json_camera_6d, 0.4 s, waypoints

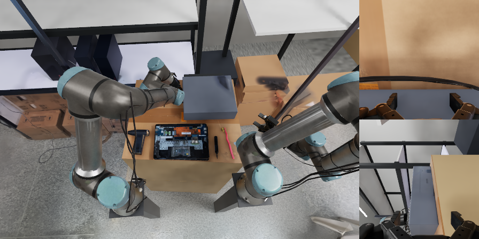R 433 -7 1109, -72 -60 35, 2 48 87, 87. L 12 -140 1203, 44 43 79, -2 -87 49, 88. Camera 1021, -2 -48 -88
{"right": {"position": [0.433, -0.007, 1.109], "rotation": [0.690, -0.641, 0.336, 0.023, 0.484, 0.875], "gripper": 0.087}, "left": {"position": [0.012, -0.140, 1.203], "rotation": [-0.899, 0.230, 0.372, -0.022, -0.874, 0.486], "gripper": 0.088}}

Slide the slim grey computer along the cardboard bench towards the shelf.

{"right": {"position": [0.433, -0.007, 1.109], "rotation": [0.689, -0.641, 0.338, 0.023, 0.485, 0.874], "gripper": 0.087}, "left": {"position": [0.044, -0.136, 1.201], "rotation": [-0.898, 0.238, 0.370, -0.031, -0.873, 0.487], "gripper": 0.088}}
